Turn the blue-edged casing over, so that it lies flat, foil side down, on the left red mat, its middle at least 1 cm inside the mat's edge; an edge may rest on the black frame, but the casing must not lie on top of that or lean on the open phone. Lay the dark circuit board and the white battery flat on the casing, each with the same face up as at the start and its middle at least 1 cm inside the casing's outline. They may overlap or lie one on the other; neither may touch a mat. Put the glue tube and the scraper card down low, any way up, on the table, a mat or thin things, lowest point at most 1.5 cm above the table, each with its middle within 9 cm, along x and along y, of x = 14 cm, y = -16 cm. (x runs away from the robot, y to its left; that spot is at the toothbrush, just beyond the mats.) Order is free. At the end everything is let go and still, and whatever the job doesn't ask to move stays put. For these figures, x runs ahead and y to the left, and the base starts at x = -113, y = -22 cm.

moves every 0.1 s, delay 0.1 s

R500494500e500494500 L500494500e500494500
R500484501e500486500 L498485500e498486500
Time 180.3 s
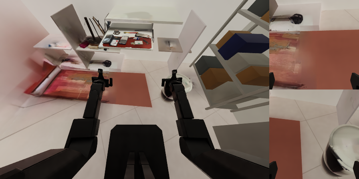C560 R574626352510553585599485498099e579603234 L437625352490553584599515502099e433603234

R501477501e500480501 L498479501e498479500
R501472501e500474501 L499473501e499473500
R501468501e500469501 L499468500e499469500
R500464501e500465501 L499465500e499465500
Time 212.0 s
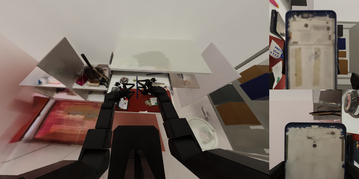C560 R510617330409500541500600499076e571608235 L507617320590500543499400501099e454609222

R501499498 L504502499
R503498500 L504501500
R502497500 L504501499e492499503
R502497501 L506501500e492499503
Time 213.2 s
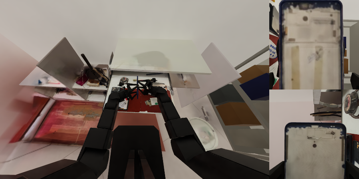C560 R510618330409500542499600499076e574608235 L512617320591500542499400501099e452609223

R498498501
R498498500
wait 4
L497500500
L496500500
L495501500499500500500
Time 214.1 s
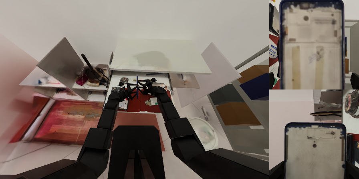C560 R510618330409500541499600499076e574608235 L512617320591500542500400501099e452609223

L494500500
L495500500e491498501
L496499501e492498501
L499500499499501500460
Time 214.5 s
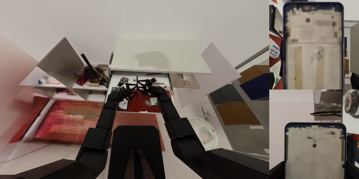C560 R510618330409500541499600499076e574608235 L510618320591501542500400502099e451609223

L501498501499500499460
L501497501500500499460
L501499499499500499460
L501499499499500499460
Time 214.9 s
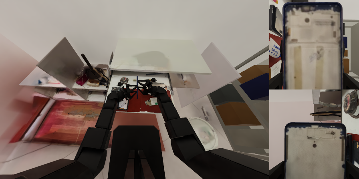C560 R510618330409500541500600498076e574608235 L510618320591501542501400502076e449609224

L501499499499500499460
hold
hold
hold
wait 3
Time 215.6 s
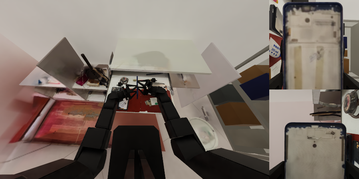C560 R510618330409500541500600498076e574608235 L510618320591501542500400502076e449609224

hold
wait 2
R500499500500500500517
R500499500500500500517
R500499500500500500515
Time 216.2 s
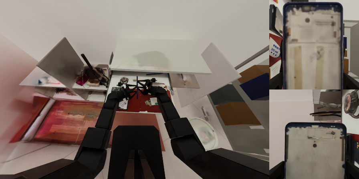C560 R510617330409500541499600499082e574608235 L510618320591501542500400503076e449609224

R500503500
R500504500
R500503500
R500502500
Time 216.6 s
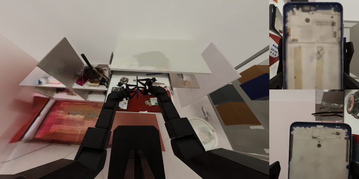C560 R510617330409499541499600500091e574608235 L510617320591501542499400503076e449609224

R506502500 L500500500501500502490
R512502500
R523503500500500497500 L500501499501500505490
R534505501500501495500 L501503498501501508490
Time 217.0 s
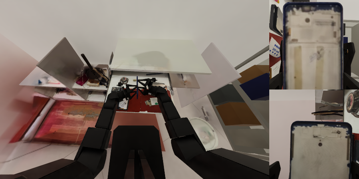C560 R511617330409500540499600500091e575608235 L510619320591503542502400503076e449609224

R536504501500501491500 L501501496502502512490
R531504500500500487500 L498503495502501516490
R522503498501499483500 L497502494503501518490
R517503498501498481500 L499502492503502519490
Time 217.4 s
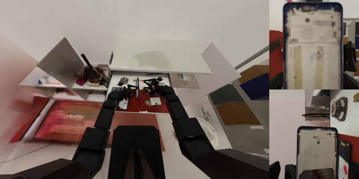C560 R523620330410514540514599498091e584606235 L510622319589520542521402503076e447608224

R513501498502497481509 L499502491503503518490
R512500499502497481509 L499502492503503518490
R513499500502497482505 L499503492503502518490
R513499500502497482500 L500501493504502518490
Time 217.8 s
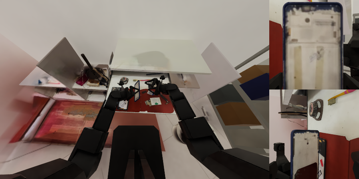C560 R529623330416538538541591499098e592603236 L509626317581543540547412501076e443608225

R513501500501498481500 L500501493503503518490
R512501499501497481500 L500501494503503518490
R511499499502496482500 L500501496504502518490
R512501499502497481500 L501498498504503518490
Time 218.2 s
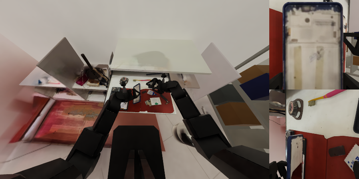C560 R535626330428560536564577501098e598600240 L509631313567564539569428500076e442607226

R512501499501497481500 L501498498503503518490
R511501498501497482500 L500499498504503518490
R512501500502497482500e507493512 L501500497504503517490
R512503499501497481500 L500501497503503518490
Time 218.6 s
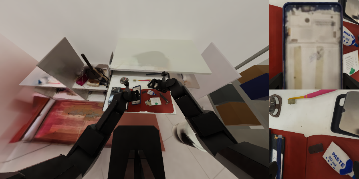C560 R541628329447577534583556504098e602597245 L508634312548579539586449496076e442607231

R511503499500497482500 L501501498503503518490
R511502499500497481500 L502501499503503517490
R514503500501498481500 L502505497502502518490
R511504499500497482500 L502509496501502519490
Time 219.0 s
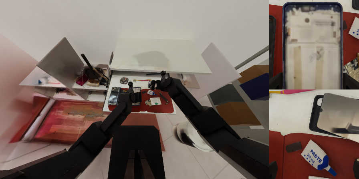C560 R546630329469589533595531506098e604594250 L507635310527587541596474493076e443607237

R511504498500497483500 L502513496500503516490
R510503500500497485500 L505513497501502514490
R509503499500499490500 L504513499501501510490
R506503500500500495500 L508513499499502504490
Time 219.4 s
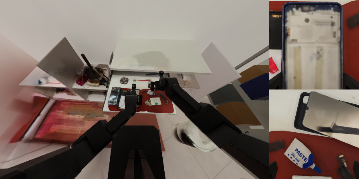C560 R550631329488593533599509510098e606591256 L505640308507591542600497491076e445607241

R506503499499500496500e508491508 L503510501
R506503499499500497500e509489509 L503507502500500502490
R506501501 L504507501
R505502500 L505507501
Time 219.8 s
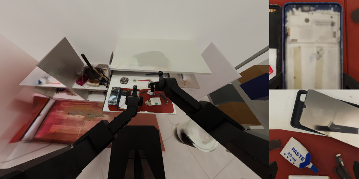C560 R551631329492594533599505510098e607589258 L505644308504591541600500490076e446607241

R502502499 L504507501
R503502500 L504505499
R502502500e505493506 L504504499
R502501500e506492507 L504503499
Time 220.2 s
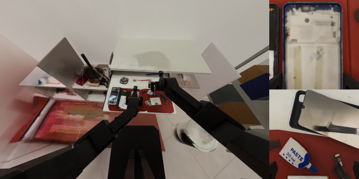C560 R550631328491594533599506510098e608589259 L505645309503591542600501490076e446607241

R504499501 L504502499
R502499501 L504501499
L504501499
L504501499
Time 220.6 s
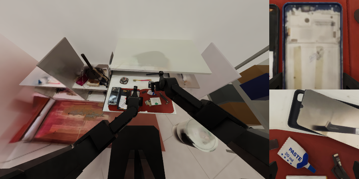C560 R551631329492594533599505510098e609587260 L505646309503591542599501490076e447607241

L504501499
L503501500
hold
hold
hold
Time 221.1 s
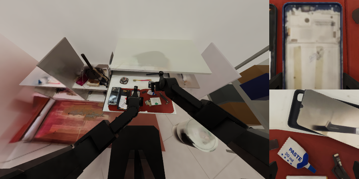C560 R551632329492594533599505510098e609587260 L506646309503591542600501490076e447607241

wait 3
L500501499500500500514
L500501499500500500509
L500501500500500500507
hold
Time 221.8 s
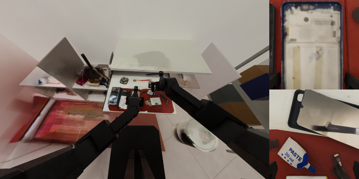C560 R551632329492594533599505510098e609587260 L506646309503591542600501490083e447607241

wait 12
R499501496 L500490500
R499503492 L500481500
R498506484 L493470503502501498500
R497509476 L487462504504501494500
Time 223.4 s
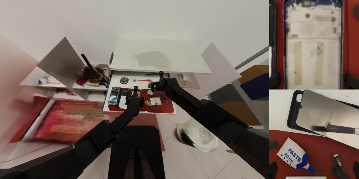C560 R552632329493594534599505509098e609587260 L507644307504592539600500490083e447607241

R495510477 L487469507505500496500
R495510478e504501491 L474478506505500495500
R496506481e504500492 L469481504504501491500
R496506479 L460480505505499493500
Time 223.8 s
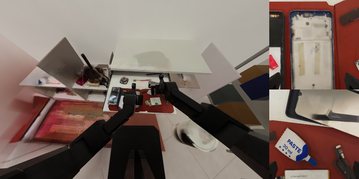C560 R551634323493594534600504509098e610588257 L503635308514590541599490488083e441606240

R495507479 L460483502505499493500
R495509477 L466482500504500490500
R496509477 L459483501505499492500
R496508477 L458482503505499492500
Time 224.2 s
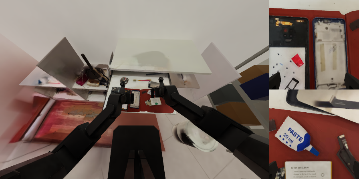C560 R551636318493594534599504509098e611588254 L490630308526586545597477487083e426602233

R496508477 L460482501504500492500
R495508477 L459482502505500493500
R496508478 L461484502505500494500
R496507480 L465486501504499494500
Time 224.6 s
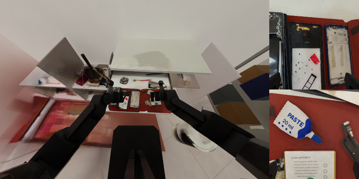C560 R550639312493594534599504509098e612590250 L478625309538579548592464485083e414596225

R497505482 L470488500503499496500
R497505483 L475489500503500497500
R497504485 L481490500502500497500
R497504486 L482493501502499499500
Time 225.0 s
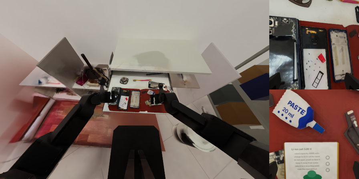C560 R550640309493594533599504509098e612590247 L469621309545574550589457484083e406591219

R497503488 L486494501502500499500
R498503488 L487496499
R498503488 L486497500500500500500
R498503488 L487496500500500499500
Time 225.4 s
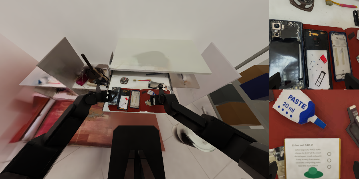C560 R550641307493594533599504509098e612591246 L465619309548571551587454483083e404589217

R497503488 L485498501501499500500
R497503489 L487500500
R497502490 L489503499
R498502491 L492502499
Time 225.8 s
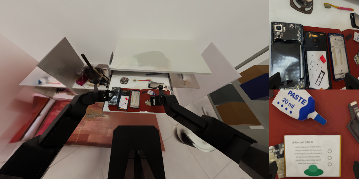C560 R550641306493594533599504509098e612591245 L463618309549569552586452482083e402588216

R498502492 L492502500
R498502491 L493502500
R498502491 L493502500
R498501494 L493502500
R499499498 L494502500
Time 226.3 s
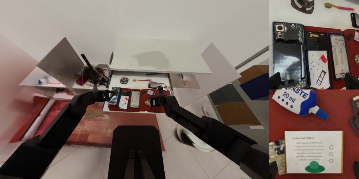C560 R549642304492594533599505510098e612591244 L462618309549570552586453482083e402587216

L497501500
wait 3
R499501504
R499503508
R499504512
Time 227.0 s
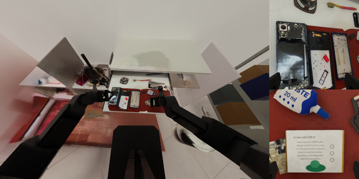C560 R549641304492594533599505510098e612591244 L461618309548570552587453483083e401587216

R500505514
R499502515
R500502514
R500505511
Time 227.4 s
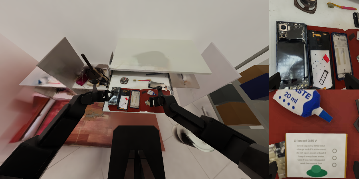C560 R548643305492594532599505511098e611591245 L461618309548570552587453483083e401587216

R501506509
R501506508
R501506507
R501505506
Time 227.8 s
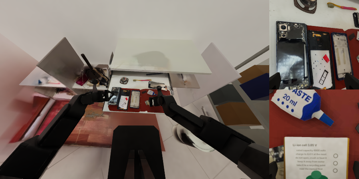C560 R548645306492594533599505511098e611592245 L461618309548570552587453483083e401587216

R501504505
R500503506
R500502505
R500502505
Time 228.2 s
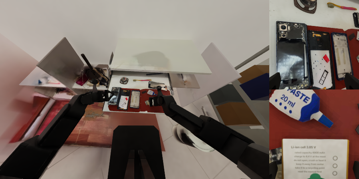C560 R548646307492594533599505511098e610592245 L461618309548570552587453483083e401587216

R500502505
R500502505
R500501504
R501501503
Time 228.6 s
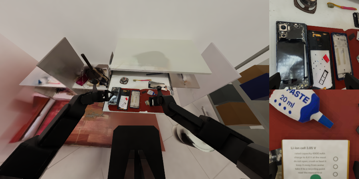C560 R548646307492594533599505510098e610592245 L461618309548570552587453483083e401587216

R501501503
R501501503
R501501503
R501501503
R501501503
R502501503
R502501503
R502501503
R501500501
R500499500
R499499500500500499460
R499498501500500499460
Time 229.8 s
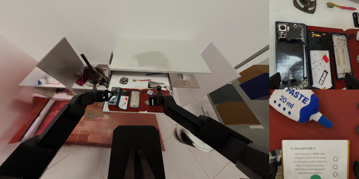C560 R548646307492594533599505510092e610592245 L461618309548570552587453483083e401587216

R498498501500500500460
R498498501501499500460
R499498501501499500460
R500498500500500500460
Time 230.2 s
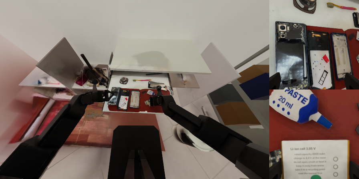C560 R548646307492594532599505509084e609593245 L461618309548570552587453483083e401587216

hold
R499498501
R499498501
R500498501
hold
hold
hold
R500498501
R500498501
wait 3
R500496500
R500492500
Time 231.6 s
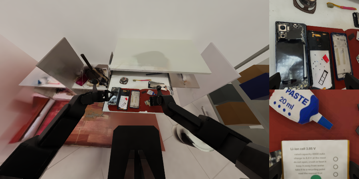C560 R548646307492594532599505509084e609592246 L461618309548570552587453483083e401587216

R494485500
R489479500501500500490
R474479500502501500490
R462482499502502501490
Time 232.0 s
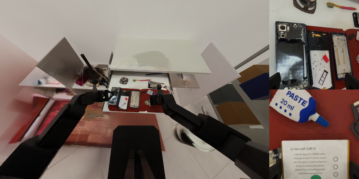C560 R548642307497595532600501506084e608593248 L461618309548570552587453483083e401587216

R463489496501500504490
R466494496501501503490
R470497496500504499490
R459498496499502500490
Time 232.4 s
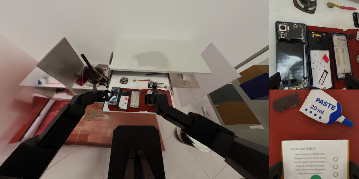C560 R537638307498594534600502502084e599596252 L461618309548570552587453483083e401587216

R456501496499502501490
R464504496500504499490e464504519
R464506495499504498490e463503518
R465504498500502498490
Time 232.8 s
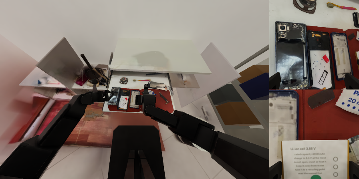C560 R521637305499594534600503496084e585599258 L461618309548570552587453483083e401587216

R470506498499503499490
R478507496499502498490
R484506498
R488507499499502499490
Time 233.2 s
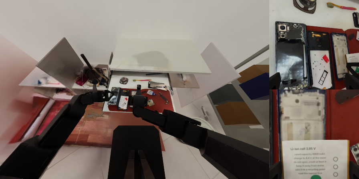C560 R510638304501594534600502493084e573601261 L461618309548570552587453483083e401587216

R491508500e485506489
R492509499e487507486
R494511494498502500490
R497513489497501499490
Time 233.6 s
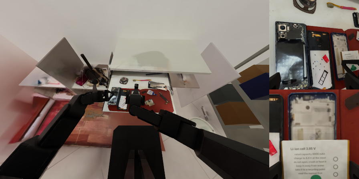C560 R506638306501593536600502492084e569602260 L461618309548570552587453483083e401587216

R499512491497501499490
R500512492
R499513491497501500490
R500511491497501500490
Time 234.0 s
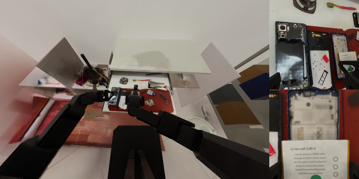C560 R506641306502593536600501491084e567602259 L461618309548570552587453483083e401587216

R499510491497501500490
R499508492497500500490
R499507491497500500490
R500506491
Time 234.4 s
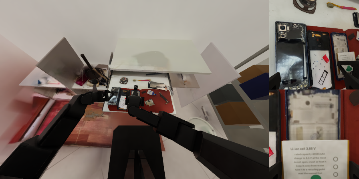C560 R506642306503593536600501491084e567603258 L461618309548570552587453483083e401587216

R500506491
R500507491497501500490
R500505494
R499502498
